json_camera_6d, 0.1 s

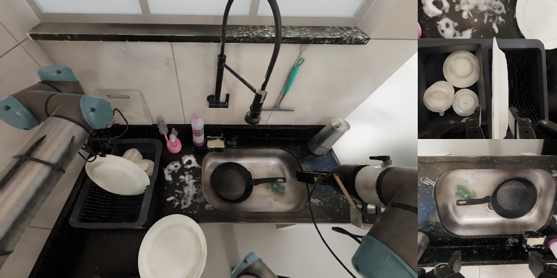R 315 109 478, -3 11 99, -100 -3 -2, 88. L -421 47 634, -3 73 68, -7 68 -73, 40. Camera 866, 1 -57 -82
{"right": {"position": [0.315, 0.109, 0.478], "rotation": [-0.032, 0.993, -0.111, -0.999, -0.035, -0.025], "gripper": 0.088}, "left": {"position": [-0.421, 0.047, 0.634], "rotation": [0.997, 0.068, -0.027, -0.066, 0.677, -0.733], "gripper": 0.040}}

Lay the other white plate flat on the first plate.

{"right": {"position": [0.315, 0.109, 0.478], "rotation": [-0.032, 0.993, -0.111, -0.999, -0.034, -0.025], "gripper": 0.088}, "left": {"position": [-0.423, 0.049, 0.635], "rotation": [0.997, 0.067, -0.025, -0.063, 0.669, -0.741], "gripper": 0.040}}
